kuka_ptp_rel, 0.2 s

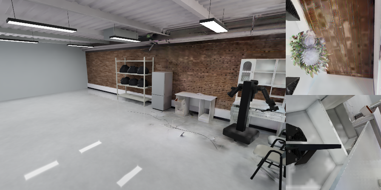R joints 27 -32 -4 -84 -6 -14 77, 194 -225 -37, 3 86 -50, 95 -19 -26, 13. L joints 33 18 51 -159 44 55 -24, 371 314 338, 92 -30 -27, -31 -95 -2, 108. Camera -3850 -1352 1109, 53 82 -23, 84 -54 0

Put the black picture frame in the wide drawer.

R: PTP_REL {A1 -1.06, A2 0.33, A3 0.66, A4 2.12, A5 0.36, A6 -1.25, A7 0.00}
R: GRIP(0.0)
